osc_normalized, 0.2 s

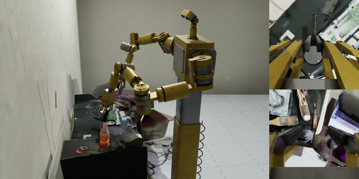R 428 -377 49, 34 8 -94, 24 -97 0, 76. L 541 165 84, 25 -23 -94, -67 -74 0, 15. Camera 509 1776 864, -10 -93 -34, -99 10 0

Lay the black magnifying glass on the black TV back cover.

[-0.002, -0.005, -0.004, 0.004, 0.002, 0.000, -0.70, 0.209, 0.175, -0.014, -0.003, 0.007, 0.381, 1.00]
